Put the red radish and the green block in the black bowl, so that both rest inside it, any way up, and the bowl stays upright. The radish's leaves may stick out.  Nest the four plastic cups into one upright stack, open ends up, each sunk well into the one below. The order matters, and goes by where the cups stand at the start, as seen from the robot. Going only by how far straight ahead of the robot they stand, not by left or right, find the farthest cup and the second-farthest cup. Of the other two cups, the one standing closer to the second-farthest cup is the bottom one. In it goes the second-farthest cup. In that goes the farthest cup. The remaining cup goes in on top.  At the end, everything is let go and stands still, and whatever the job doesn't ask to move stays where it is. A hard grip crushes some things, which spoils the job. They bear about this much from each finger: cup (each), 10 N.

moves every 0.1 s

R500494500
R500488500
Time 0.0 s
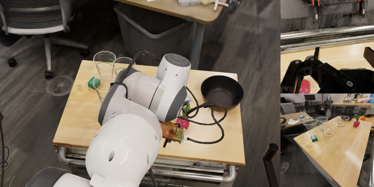C549 R508723397482598490403484521088e480618297

R499469501
R498451501
R492432507505500498500
R487420513509500495500
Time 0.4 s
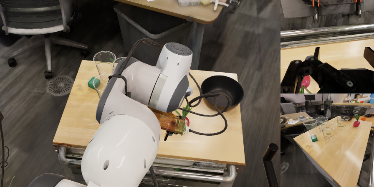C549 R508712399483598491403485520088e479620294

R476417521518501491500
R468418527524501488500
R463425528527501487500
R462432529529501487500
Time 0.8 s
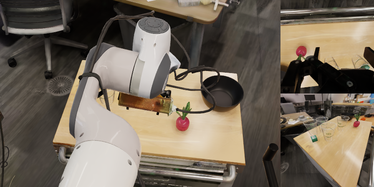C549 R501689407496599512402494516088e476626283

R467444526526501489500
R473455523523501491500
R481470517516501495500
R486481513512501497500
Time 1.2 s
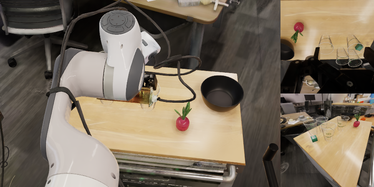C549 R493675413506595532401501515088e473632275

R492491508507501499500
R494497506505501500500
R496500504503501501500
R496500503503501501500
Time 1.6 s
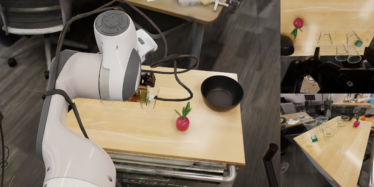C549 R492673415507594535401501516088e473633274

R496500502
R496500502
R496500501
R497500501
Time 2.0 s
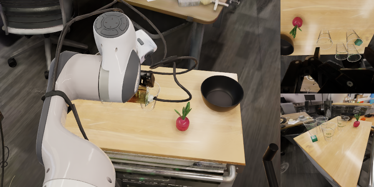C549 R492673415506593536401500516088e472633273

hold
hold
hold
hold
hold
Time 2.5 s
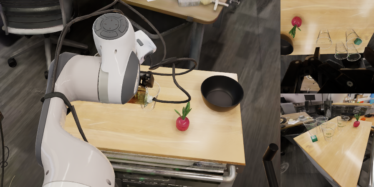C549 R491673415506593537401500516088e472633273

R500504506499500500460
R499508512498500500460
R497519531495500501460
R496529547493500501461
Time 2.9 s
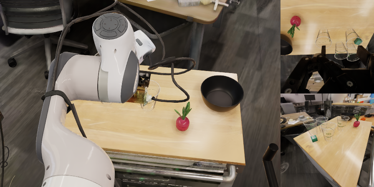C549 R491674417506593537401500516066e472633274

R495540566490500502470
R494546578487499502480
R494548587486499502489
R494548592485500503500
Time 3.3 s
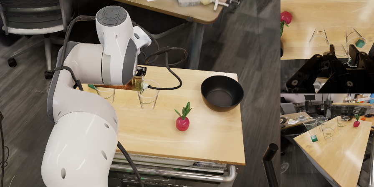C549 R488688436505596529401500516036e475619297

R494548594485500503500
R496548594486500502500
R498549595486500501500
R500549594486500500500
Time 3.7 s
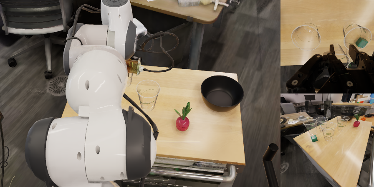C549 R484702459501599517401498516036e480614330

R502548592487500500500
R503548589486500500500
R504542577487500499500
R505536567488500498500
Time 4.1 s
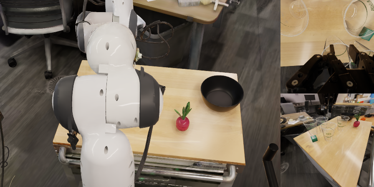C549 R482716482498600508401497516036e484620359

R505526550490500498500
R505517536492500497500
R507508522494500497500
R508502512496500496500
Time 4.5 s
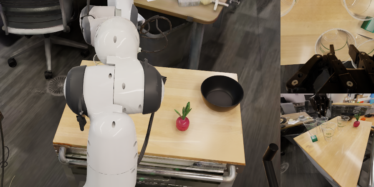C549 R481722492497600503401496516036e486628372

R509500505496500496500
R509500501496500496500
R509501499496499496500
R509502499496499496500
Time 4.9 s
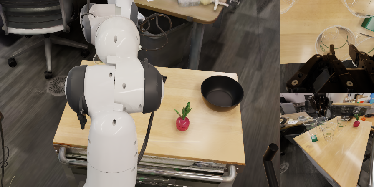C549 R482721493498600502401498516036e486629374

R508502500497500497500
R505502501
R503501501
hold
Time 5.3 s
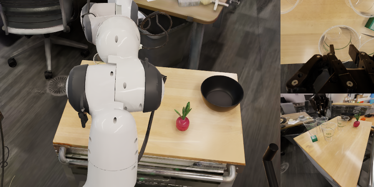C549 R483722493500600499401500516036e486630376

hold
hold
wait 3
R500500499500492500500
R500500499500483500500
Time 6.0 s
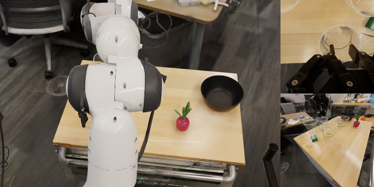C549 R483722493500600499401500514036e486630376

R500501499500471500500
R500501499500463500500
R499503499500462501500
R499504499500463501500
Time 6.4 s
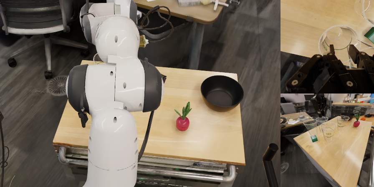C549 R483722493501600499402501482036e486630376

R500515499500474501500
R501525499500484501500
R501533499501491501515
R500536500502495502515
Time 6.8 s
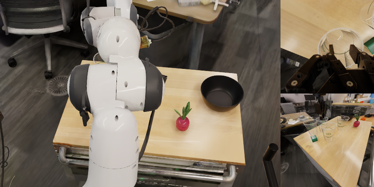C549 R483727493501600498405501467043e487632377

R500531501502496502513
R500525501502497502500
R501516502503497501500
R501509502503497501500
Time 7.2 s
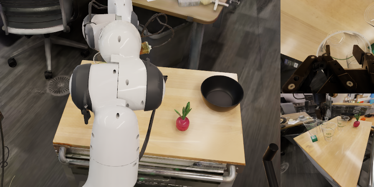C549 R483733493501600498406500467051e487633379

R500507500503497501500
R500506500502497501500
R500506500502497501500
R500506500502498501500
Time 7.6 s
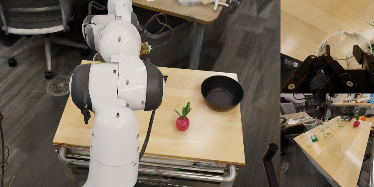C549 R483734493501600498406500466051e487633379

R501505500502498501500
R501505499
R501504498
R500504498
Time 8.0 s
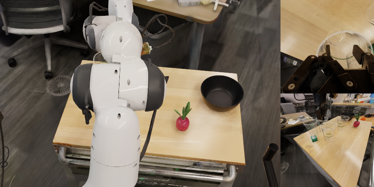C549 R483734493500600500406500465051e488633379

R500504498
R500504498
R500495498
R501487498
R501464498
R500440497
R499415495
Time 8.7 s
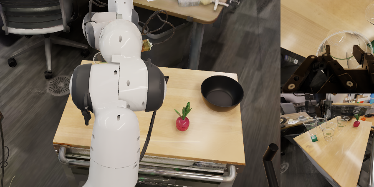C549 R484727494501600501407501464051e487631377

R497399493
R487404481
R477416470
R462446452498500503500
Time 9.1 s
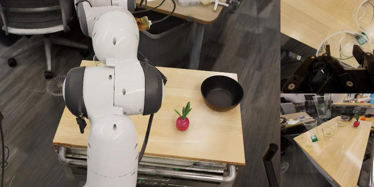C549 R482702490503600502407503464051e485626369

R452470437498501503500
R452494433498502503500
R456507433498502502500
R470513450499503502500
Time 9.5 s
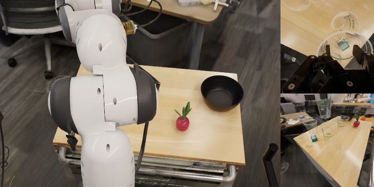C549 R469699475503600500408502462051e482619357

R481514466500503503500
R490508480501504503500
R493502489501504503500
R494496494501504503500
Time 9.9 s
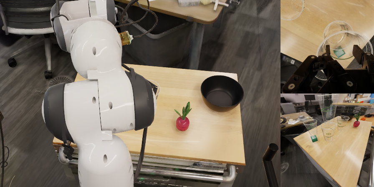C549 R467704469503600499408503462051e481617352

R494493496501503504500
R494492497501503504500
R494492497501503504500
R496493497501502503500
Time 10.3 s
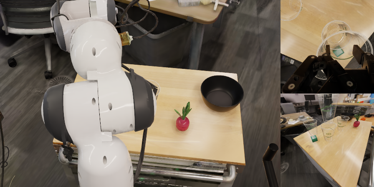C549 R466703469501600500407501463051e481617351

R497495497
R498498498
R498500499
R498502500
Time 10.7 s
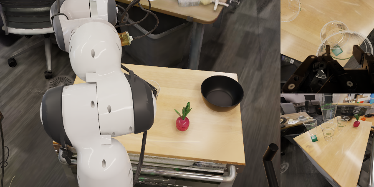C549 R466701468500600500407500464051e480617350

R499502501
hold
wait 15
R500506501
R500513502
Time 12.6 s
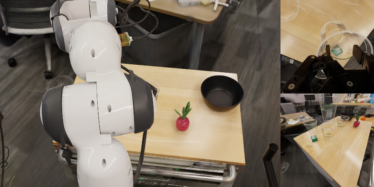C549 R466702468500600500407500464051e480617350

R500533501
R500551500
R501560497
R502561495
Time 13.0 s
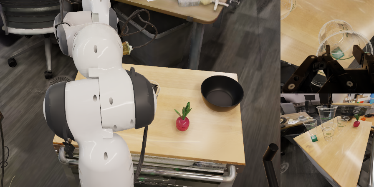C549 R465715470498600500407498464051e481618354

R503550495
R504540495
R505528495
R505521495500501497500
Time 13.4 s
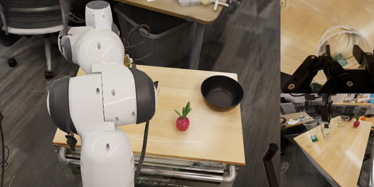C549 R464727470497600499407497464051e481620358

R505513495500500497500
R505507495501500497500
R505504495501500497500
R505504495501500497500
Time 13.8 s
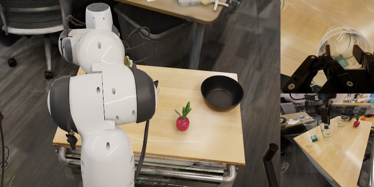C549 R464729470497600500407497465051e481620359

R505504494500500497500
R505504494500500497500
R505504494
R505504494
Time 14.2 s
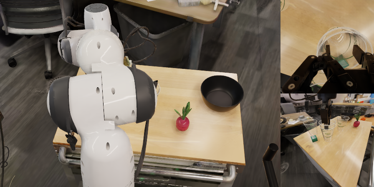C549 R464729470499600500407499464051e481620359

R505503494
R505503495
R505503495
R505503495
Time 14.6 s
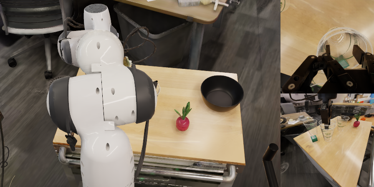C549 R465729470499600500407499464051e481620358

R504503495
R504503496
R503503496
R503503496499500499492
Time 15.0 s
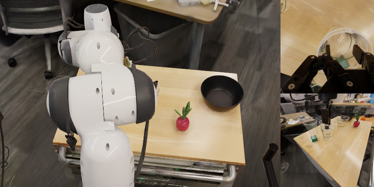C549 R465729469499600500407500464050e481620358

R503502496499500499492
R502502496499500499493
R500498500
R499491500
R499485500
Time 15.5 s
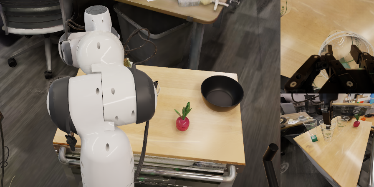C549 R466730468500600500407500465043e481620358

R499468501
R499452501
R498448510500500500494
R496450520500500501494
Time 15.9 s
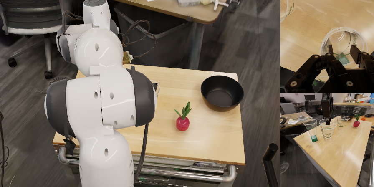C549 R466721470501600501406502465039e481619356

R494467541499500501495
R492483559
R490498574497500501500
R490508583497500502500
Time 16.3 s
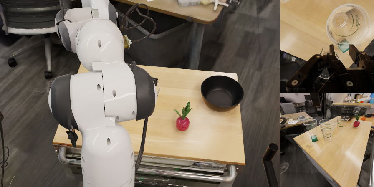C549 R465714482502600503406502465036e481623364

R490515577497500502500
R492518568497500502500
R494516549497500501500
R495513533
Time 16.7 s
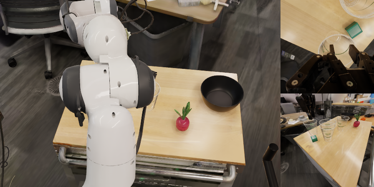C549 R464721499501600502407501465036e482633380

R496505520
R497498511
R497494507
R498493504
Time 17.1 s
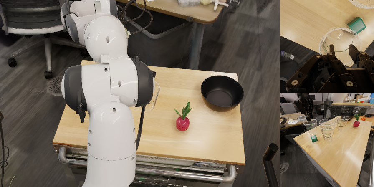C549 R463723502501600501407501464036e481637383

R498494503
R499495503
R499496504
R499498504
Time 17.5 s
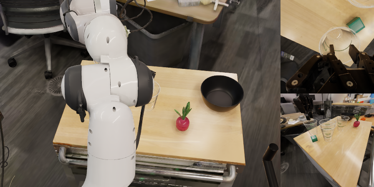C549 R463721502501600500406501465036e481638384

R499499503
hold
hold
hold
